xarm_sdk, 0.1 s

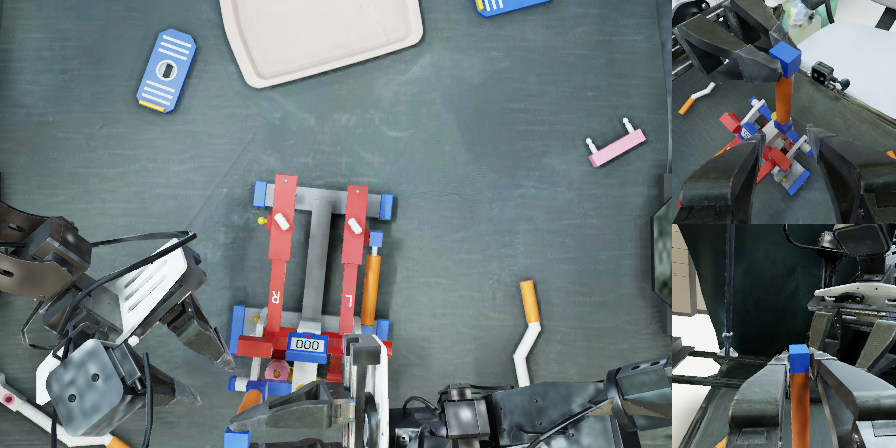R -142 68 290, -1 98 20, 99 -2 14, 12. L -101 102 258, -56 -60 -56, -67 74 -12, 32. Camera 3 6 871, 3 -2 -100, 0 -100 2
right.set_servo_cartesian([-141.9, 68.2, 289.6, 36.2, -75.9, -126.4])
right.set_gripper_position(177)
left.set_servo_cartesian([-101.5, 102.1, 257.6, -167.7, -54.8, -148.0])
left.set_gripper_position(459)

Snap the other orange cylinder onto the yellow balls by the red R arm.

right.set_gripper_position(2)
left.set_servo_cartesian([-109.6, 91.7, 247.2, -166.8, -54.7, -148.6])
left.set_gripper_position(450)
